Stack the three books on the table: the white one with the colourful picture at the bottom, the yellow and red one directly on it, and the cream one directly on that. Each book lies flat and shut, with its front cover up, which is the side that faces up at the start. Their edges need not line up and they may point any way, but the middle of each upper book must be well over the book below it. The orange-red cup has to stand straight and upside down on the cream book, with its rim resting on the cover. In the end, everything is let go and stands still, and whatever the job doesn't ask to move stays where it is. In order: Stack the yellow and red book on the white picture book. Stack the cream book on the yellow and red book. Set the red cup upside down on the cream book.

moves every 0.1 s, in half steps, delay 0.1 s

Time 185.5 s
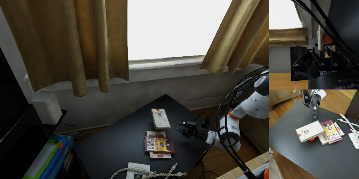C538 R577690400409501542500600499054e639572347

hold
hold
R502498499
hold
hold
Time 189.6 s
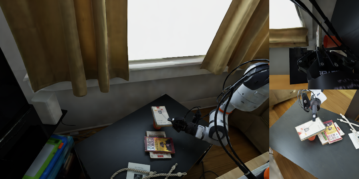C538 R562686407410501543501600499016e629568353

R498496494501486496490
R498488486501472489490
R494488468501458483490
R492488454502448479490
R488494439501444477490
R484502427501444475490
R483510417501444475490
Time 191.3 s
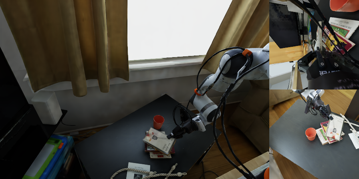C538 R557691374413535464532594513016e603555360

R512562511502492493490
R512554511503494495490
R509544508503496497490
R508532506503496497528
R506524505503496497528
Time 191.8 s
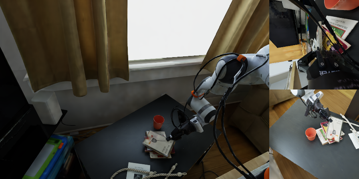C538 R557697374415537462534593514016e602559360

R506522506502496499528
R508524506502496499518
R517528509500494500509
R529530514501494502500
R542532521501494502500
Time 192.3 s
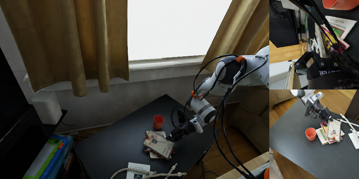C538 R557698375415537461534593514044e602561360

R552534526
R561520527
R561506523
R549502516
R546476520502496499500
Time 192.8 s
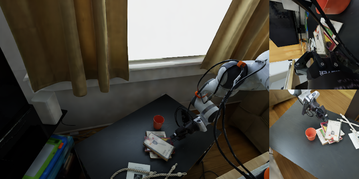C538 R566699379415536462533593514044e606564359

R545452524503496497500
R535456519503494497500
R524466511503494497500
R515480500501494498500
R509492489
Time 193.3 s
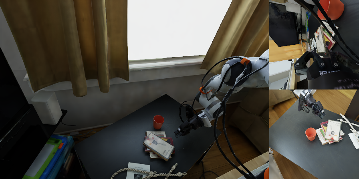C538 R571694383415536462533593515044e608562359

R509500487
R507500488
R506500494
R504498499
R501498504
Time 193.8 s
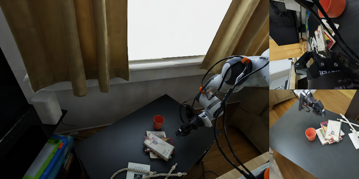C538 R572693381416537460533593515044e608561360

R499498504
R499500504
R499504502
R498506501
R500506500
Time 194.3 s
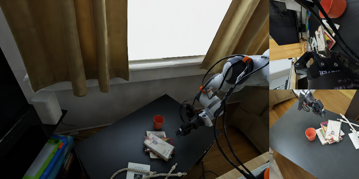C538 R572692382416536460533593515044e609560360

R500506500
hold
hold
hold
hold
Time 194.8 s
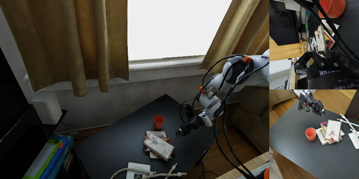C538 R572693382416537460534593516044e609559360

R502494506515504502500
R505486511530508501500
R503480516543510504500
R498476521550512508500
R493478525554512506510
R490484528555512508510
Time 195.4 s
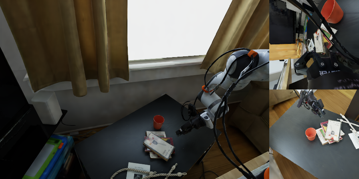C538 R573693384415543470534588532045e610554360

R486492529554512506516
R485498532554510506508
R486504536556510506515
R487506540556508506508
R488508543556508504514
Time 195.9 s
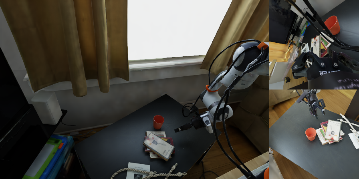C538 R570693389412547489532575558067e613549359

R491508545556508504507
R492510549556508504514
R492514550556508504508
R495518552556508504509
R495524552556508504505
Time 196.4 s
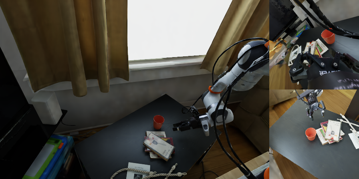C538 R567693397411545506532552579085e617549358

R495528554556506504500
R497532559557506503500
R495538564556508504500
R494540562551508503500
R495538554541508504500
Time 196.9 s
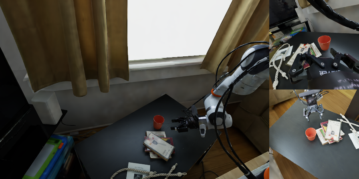C538 R565694404410539520532525592087e621553357

R493536546535506506500
R493534540529506506500
R490530536525506507500
R492526534523506508500
R491524532522506510500
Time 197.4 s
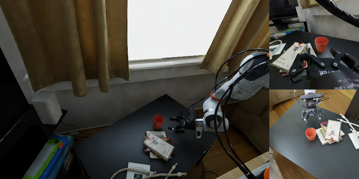C538 R563698409410535527531508595087e623561356

R492522530522506510500
R496520526519508509500
R499518523515508508500
R502514520511508507500
R503512518509506508500
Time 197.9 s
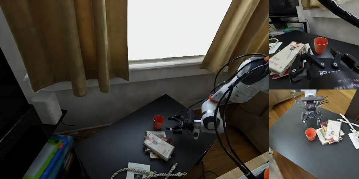C538 R561700411410532529531502595087e623565356

R505510517509506508500
R505510515508506506500
R506510513506506506500
R505512509506506505500
R506510505503504503500
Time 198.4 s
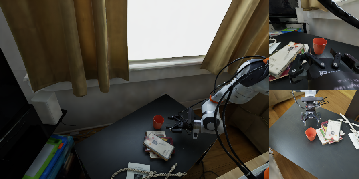C538 R561700412410529531533501594087e623567355

R504506501
hold
hold
R498496501
hold
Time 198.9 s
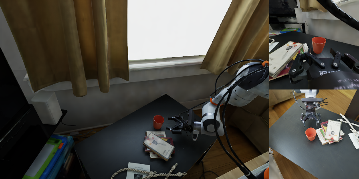C538 R562701413410527533535500594087e623569355

R498498499
R497498497
R497498497
R497498497
R498498499
R499498498
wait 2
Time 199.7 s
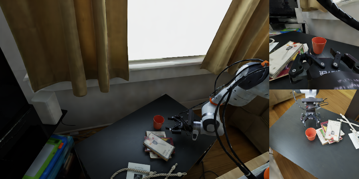C538 R561701413410527533534500594087e623569355

R504498499
hold
hold
hold
R499498496
hold
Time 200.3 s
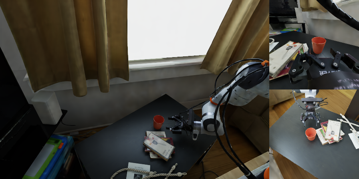C538 R562701413410527533534500594087e623569355

hold
hold
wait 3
R483516512
R467528521499502498500
R447538531
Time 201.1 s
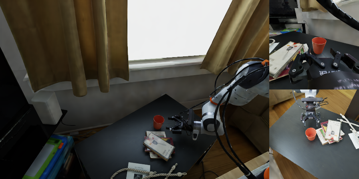C538 R561701413410528533534500594087e622569355

R431544542
R426546546
R429546547
R448538537
R468528526501504504500e467546493
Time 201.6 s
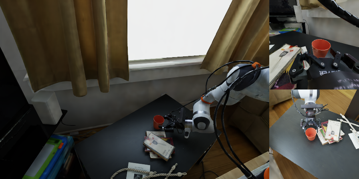C538 R549704417410529531533501594087e615572356

R489522518501504504460e479536492
R499518511504502505460
R500512508504502505460
R500510508504502507460
R500508508504502505460
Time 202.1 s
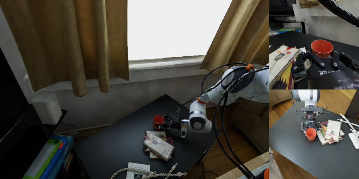C538 R545705418410530532534502594071e611574356

R502504506504502505460
R501498504504500505460
R502494501e490500501
R502484499505500503490e491488505
R501476498507500502490
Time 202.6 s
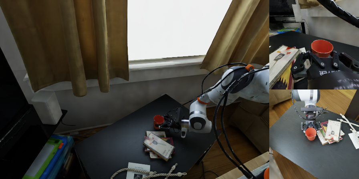C538 R546705419410529532534502594071e611573357

R503448491507500502490
R507422481507500502490
R504404493505500503490
R501390504
R500412506
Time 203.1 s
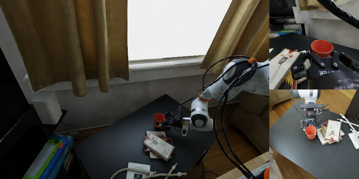C538 R546698418410529533535502594071e610566358

R499440502
R498468494
R500488492
R500496494
R501496498
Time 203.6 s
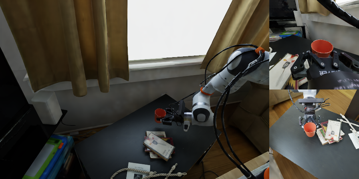C538 R545689419410530532534502594071e611557360

R503494503505500503490
R502494506
R499494504
R496496501
R496500499
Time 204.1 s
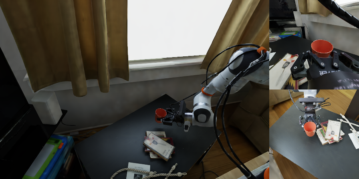C538 R546688419410528533535500594071e612557359

R498502499
R498504499
R499504498
R499504498
R499504498
R499504498
hold
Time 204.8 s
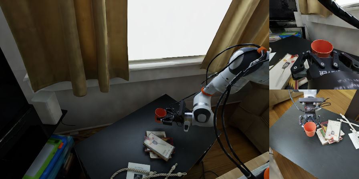C538 R546688419410528533534500594071e612557359

hold
hold
hold
hold
hold
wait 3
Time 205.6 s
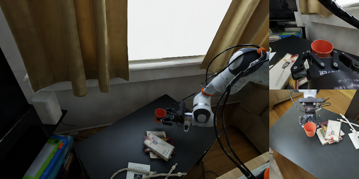C538 R546688419410528533534500594071e612557359

hold
R500500500538488486490
R500500500577476472490
R500500500607468461490
R499502498623464456490
R499504498628462453490
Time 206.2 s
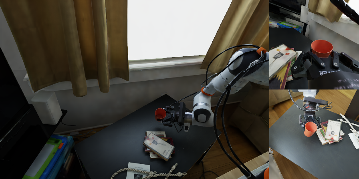C538 R546688419409527532518455587071e612557359

R498504499630460452490
R498504501632462451490
R498502501633462451490
R499502502633462451490
R499502504633464451490
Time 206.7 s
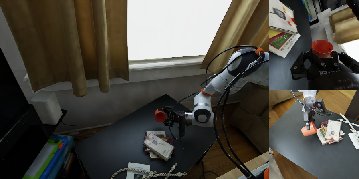C538 R546688418409527531484407532071e611557359

R500502506633464451490
R500502508633464451490
R500502508633464451490
R499500509635464450490
R495492478603462467490
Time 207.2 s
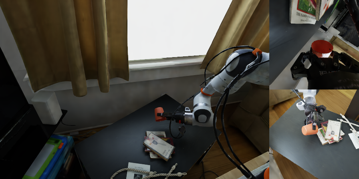C538 R546689418409527530460430441071e609558360

R491484449569460481490
R493484450538470488490
R492484433527470492490
R492482419521470494490
R492480406520468496490
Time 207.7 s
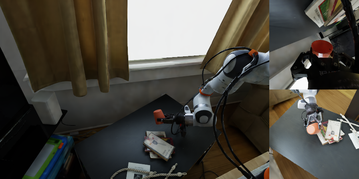C538 R544689411405525521469453417071e607558360

R490480399522468495490
R489480397524466495490
R490480405524468495490
R486480406525466494490
R483480405530462495490
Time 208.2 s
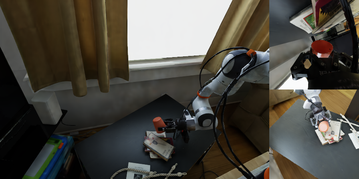C538 R542689393403524503487463408071e606557360

R489480428525472494490
R486482433528470496490
R485484431532466494490
R483492432538462495490e653498472
R481496443543464497490e673512464
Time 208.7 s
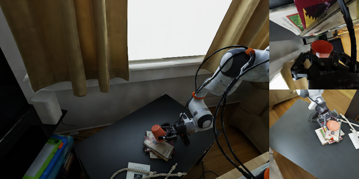C538 R538690377405527483510475404071e606556360

R489502470547470502490
R494520479545474505490
R491540484532482503490e565556472
R484548488521490500490
R482546501515498500490
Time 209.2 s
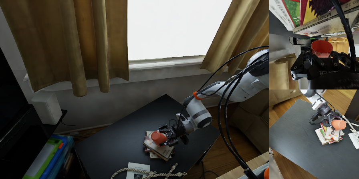C538 R538692370410531470530495405071e627561355

R486544509510502499490e519554482
R491540513510502499490e525550478
R499536517508504500490
R505532517506506500490
R512534517506506498490
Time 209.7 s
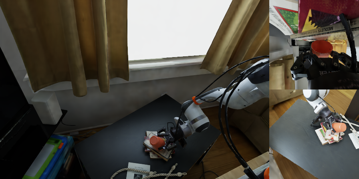C538 R537698368410531469532498405071e631570352

R519544515505504496490e522544477
R525552513505504494490e522546475
R531560512505504494490
R536566510506506492490
R538572507506504492490
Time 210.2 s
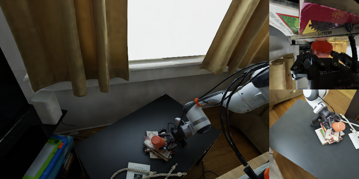C538 R538699369409528469532499405071e634573349

R534572502505502490490
R527564500505502490490e505542482
R521558500505500490490e505536484
R508538506505500490490
R500526513505502490490
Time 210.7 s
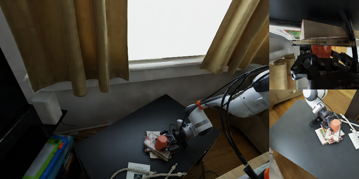C538 R541703369409528470531499405071e636577347

R495516516505502490490
R488508522505502490490
R488508522505502490490
R489508520506502492490
R492508515506502492490
